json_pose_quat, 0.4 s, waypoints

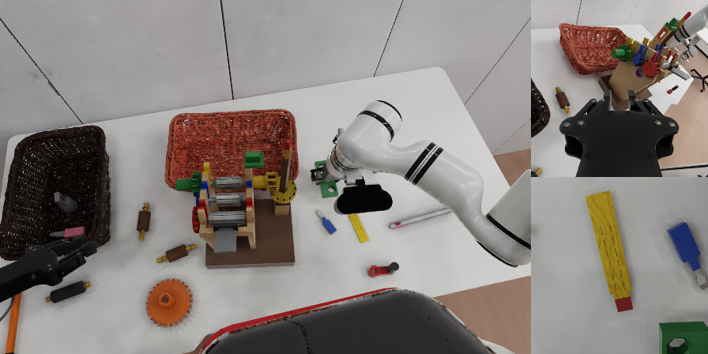R 441 -177 54, 25 -3 -97, 8 100 -1, 35. L 323 282 245, 44 -78 -44, -64 -62 46, 23. Camera 112 38 792, 44 -10 -89, -21 -98 0
{"right": {"position": [0.441, -0.177, 0.054], "rotation": [0.126, 0.038, 0.991, -0.011], "gripper": 0.035}, "left": {"position": [0.323, 0.282, 0.245], "rotation": [0.380, 0.819, -0.216, 0.371], "gripper": 0.023}}

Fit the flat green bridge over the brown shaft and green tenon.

{"right": {"position": [0.460, -0.161, 0.203], "rotation": [0.130, -0.129, 0.983, 0.013], "gripper": 0.000}, "left": {"rotation": [0.380, 0.819, -0.216, 0.372]}}
